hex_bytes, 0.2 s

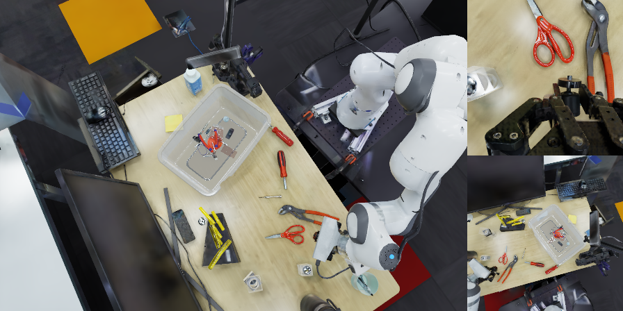R 312 1171 31, -26 95 16, 35 -6 94, 29. Camera 1252, 0 96 28, 100 0 0

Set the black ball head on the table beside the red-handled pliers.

6D57707F8809802814FFF
